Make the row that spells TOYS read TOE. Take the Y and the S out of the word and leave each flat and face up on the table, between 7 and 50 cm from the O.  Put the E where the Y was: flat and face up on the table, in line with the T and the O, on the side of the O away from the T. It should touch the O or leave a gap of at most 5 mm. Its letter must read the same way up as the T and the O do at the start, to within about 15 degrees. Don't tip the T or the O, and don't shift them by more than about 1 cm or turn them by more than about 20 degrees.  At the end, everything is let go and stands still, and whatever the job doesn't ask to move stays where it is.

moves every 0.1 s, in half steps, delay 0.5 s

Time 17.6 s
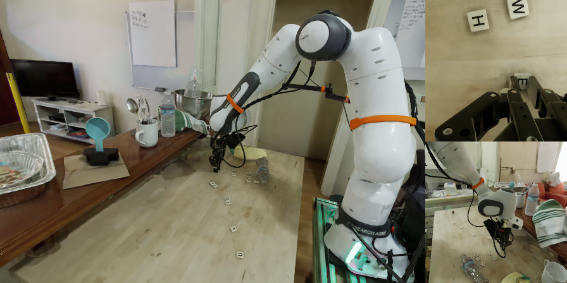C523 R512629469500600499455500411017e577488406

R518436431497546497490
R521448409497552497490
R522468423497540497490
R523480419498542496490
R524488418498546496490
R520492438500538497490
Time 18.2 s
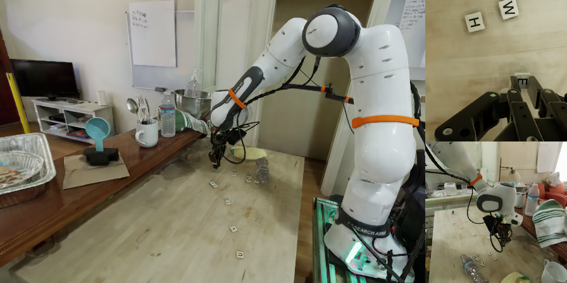C523 R512621466499600501446500416017e580484402

R516492432501540498490
R515492428503546500490
R512492444503538500490
R514492435503540500490
R515494428503544500490
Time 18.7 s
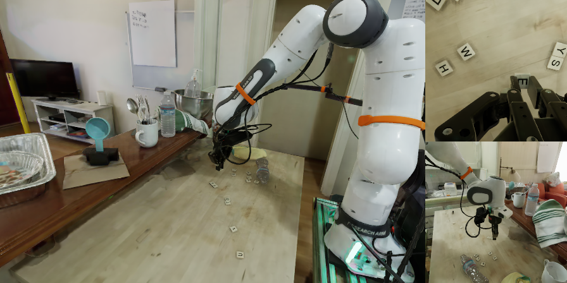C523 R515618450500600499427500431017e586479394

R510494445503536500490
R510500443503536500490
R508504446503536503490
R508508446504536501490
R506504460503528500490
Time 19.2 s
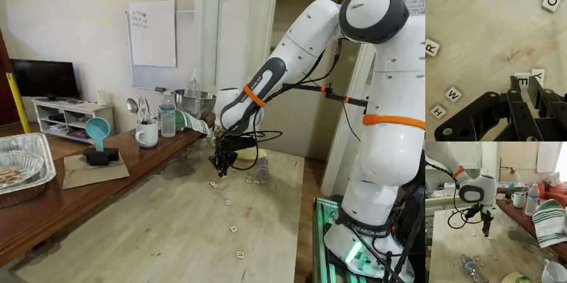C523 R518618438501600499413500450017e590476388

R502510470503524500490
R497512482503520500490
R496516486503518500490
R495518488503516500490
R494520489503514500490
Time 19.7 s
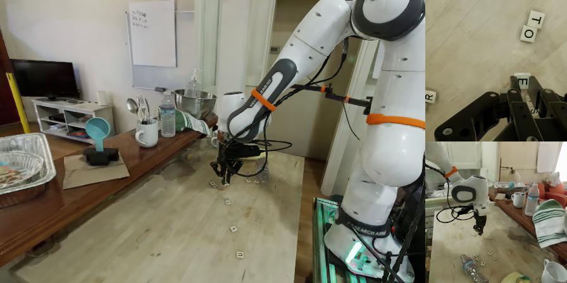C523 R520620427501600499405500468017e592475385

R492522491503514500490
R489522491501514498490
R488524492501514498490
R487522494501510498490
R487518497501508498490
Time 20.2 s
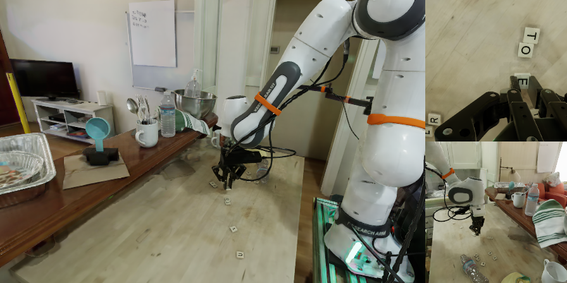C523 R522622424500600499403500477017e592474384

R487514499
R486510501
R486508501
R486508501
R487508502
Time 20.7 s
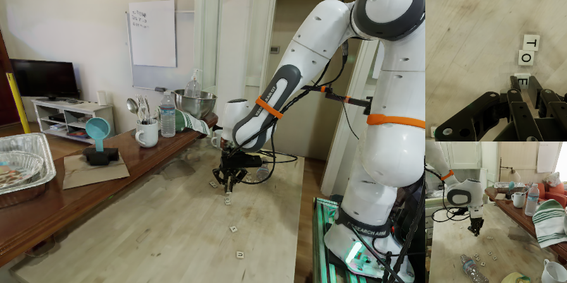C523 R522625422500600499402500482017e591475384

R489506504
R489504506
R492502506
R496500505
hold
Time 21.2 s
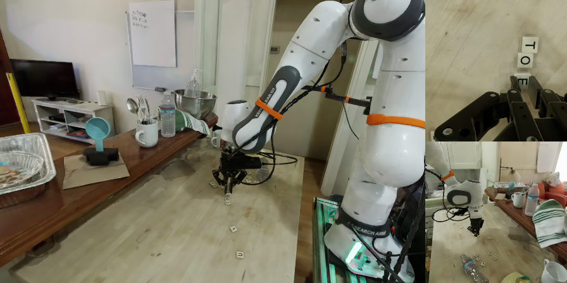C523 R522626421500600499401500484017e591475385

hold
R503498500
R503498500
R503498500
R503498500
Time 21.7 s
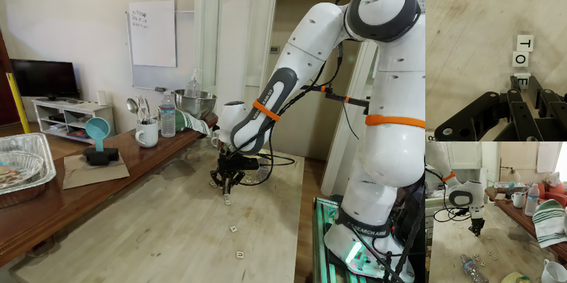C523 R520626422500600500401500484017e589476385

R503498500
R503498500
R503498500
R503498500
R503504500
R503510500
R504514498
R504518498
R503518497
R500518497
R498516499
R497512500
R497510500
R494508500
R494506500
R494506500
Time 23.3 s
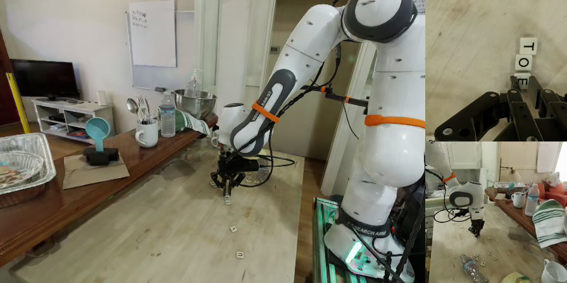C523 R521628422502600499401502484017e588476386

R497506500
R498506499
R500504497
hold
hold
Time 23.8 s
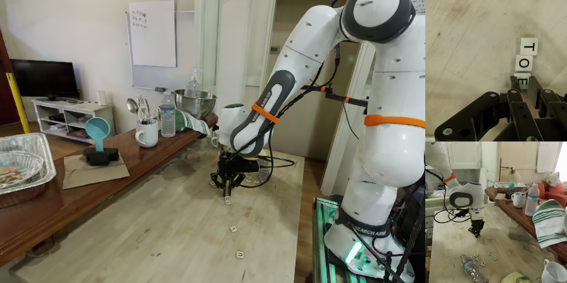C523 R521629422501600499401501484017e587476386

hold
hold
hold
hold
hold
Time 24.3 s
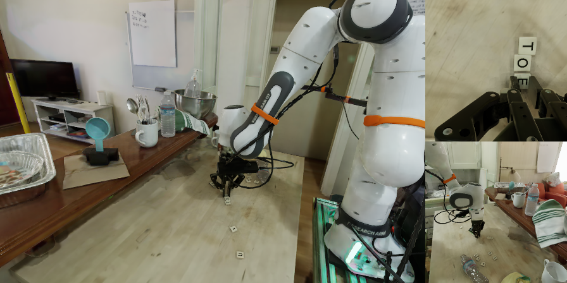C523 R520629422500600500401500484017e586477387

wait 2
R503500500500500500521
R503498500500500500521
R503498500500500500521
R503498500500500500512
R499478502
R499458502
R499416502502500501522
R500378500500500500522
R504362498498500499519
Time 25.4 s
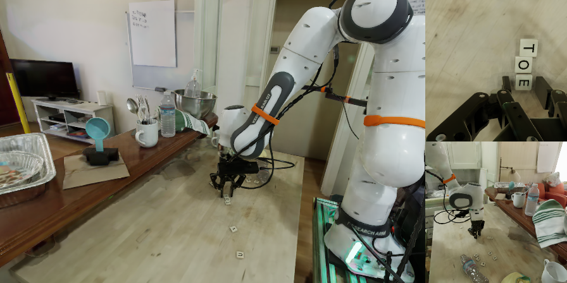C523 R521630421501600500401501484039e587476386

R505362497498500499509
R507398498
R505438497
R505470497
R507488495
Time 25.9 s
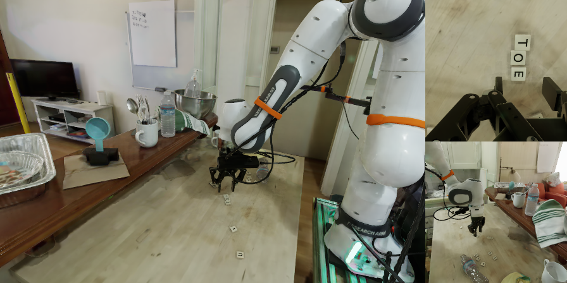C523 R520620422500600500401500484060e593474383

R507492495
R505492497
R503490497
R498490499
R496490502
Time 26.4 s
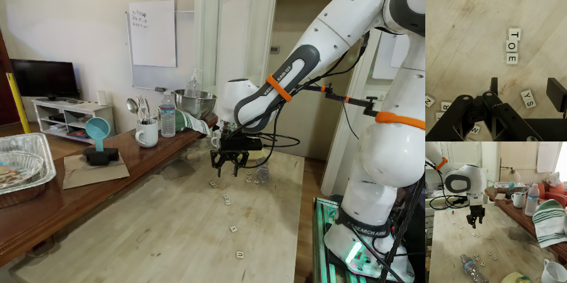C523 R520608422499600501401499484060e604471377

R496492502
R497496500
hold
hold
hold
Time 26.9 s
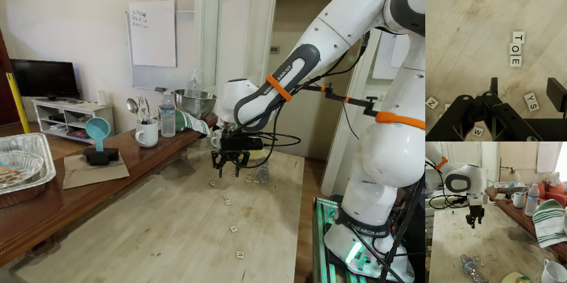C523 R521607422501600500401501484060e604471377

hold
hold
hold
hold
hold
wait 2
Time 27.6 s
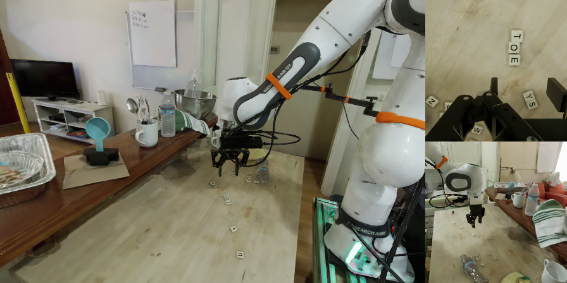C523 R521607422501600500401501485060e604471377

hold
hold
hold
hold
hold
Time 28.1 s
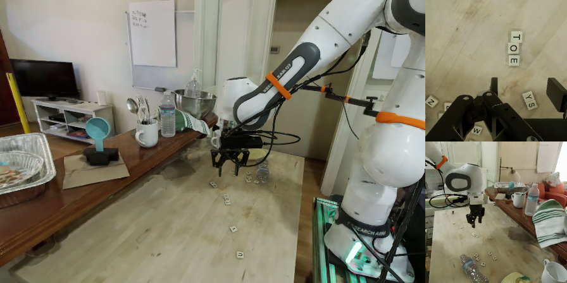C523 R520607422500600500401500484060e604471377

done
